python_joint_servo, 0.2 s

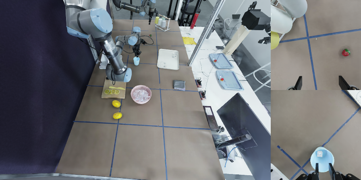R joints 21 -45 102 -105 104 31, 326 -19 130, -1 0 -100, 70 -72 0, 29. L joints -77 -90 -91 -100 -132 -8, 493 755 143, -5 5 -100, -15 -99 -4, 88. Camera 382 -1137 1019, -4 57 -82, 100 6 -1
right.servo_j([0.368, -0.792, 1.785, -1.826, 1.819, 0.539])
right.gripper.move(0.029)
left.servo_j([-1.336, -1.564, -1.580, -1.744, -2.309, -0.139])
left.gripper.move(0.088)

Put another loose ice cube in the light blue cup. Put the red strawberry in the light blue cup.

left.servo_j([-1.154, -1.629, -1.521, -1.952, -2.268, -0.250])
